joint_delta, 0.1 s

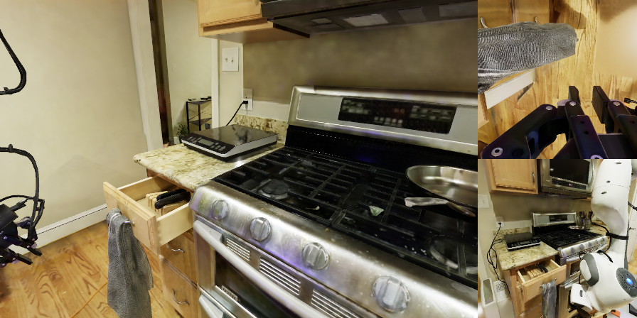R joints 7 18 38 -156 -103 145 69, 268 240 -119, 45 -12 -88, -84 27 -47, 21. Camera 33 -414 320, 87 35 -34, 38 -93 2

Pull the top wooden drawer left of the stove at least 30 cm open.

R498466509474518497494528
